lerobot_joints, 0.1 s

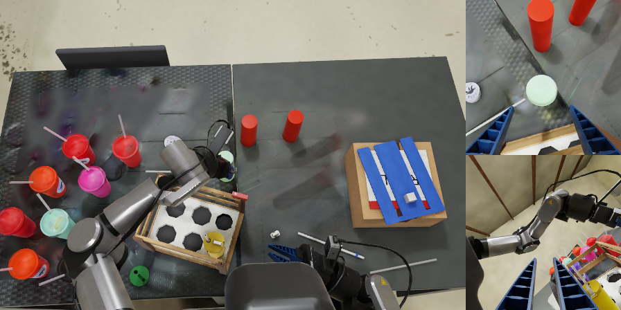R joints 24 -31 7 -116 36 -63 14, 224 -67 306, 37 86 34, 79 -9 -61, 23. L joints -64 41 -49 -89 -124 -69 -112, 515 62 180, 42 -27 -86, -54 -84 0, 75. Camera 67 30 1308, 38 -1 -92, -3 -100 -1
{"right_j1.pos": 24.2, "right_j2.pos": -31.3, "right_j3.pos": 7.4, "right_j4.pos": -115.7, "right_j5.pos": 36.2, "right_j6.pos": -63.3, "right_j7.pos": 14.0, "right_grip.pos": 23, "left_j1.pos": -63.7, "left_j2.pos": 40.8, "left_j3.pos": -49.0, "left_j4.pos": -89.0, "left_j5.pos": -123.6, "left_j6.pos": -68.6, "left_j7.pos": -112.4, "left_grip.pos": 74}

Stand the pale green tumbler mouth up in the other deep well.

{"right_j1.pos": 24.2, "right_j2.pos": -31.2, "right_j3.pos": 7.3, "right_j4.pos": -115.7, "right_j5.pos": 36.1, "right_j6.pos": -63.2, "right_j7.pos": 14.0, "right_grip.pos": 24, "left_j1.pos": -63.7, "left_j2.pos": 40.1, "left_j3.pos": -49.2, "left_j4.pos": -87.7, "left_j5.pos": -123.9, "left_j6.pos": -67.9, "left_j7.pos": -111.9, "left_grip.pos": 75}
